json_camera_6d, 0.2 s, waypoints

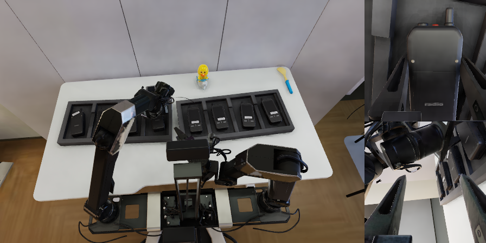R -16 49 831, -53 -64 55, 10 60 79, 60. L -119 -38 1018, -7 10 99, 98 -18 9, 54. Camera 890, -2 -50 -86
{"right": {"position": [-0.016, 0.049, 0.831], "rotation": [0.845, -0.471, 0.253, 0.098, 0.602, 0.793], "gripper": 0.060}, "left": {"position": [-0.119, -0.038, 1.018], "rotation": [-0.189, -0.978, 0.086, 0.979, -0.182, 0.089], "gripper": 0.054}}

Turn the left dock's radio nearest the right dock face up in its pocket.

{"right": {"position": [-0.016, 0.049, 0.831], "rotation": [0.845, -0.471, 0.254, 0.097, 0.602, 0.793], "gripper": 0.060}, "left": {"position": [-0.118, -0.043, 1.009], "rotation": [-0.204, -0.975, 0.083, 0.976, -0.196, 0.096], "gripper": 0.013}}
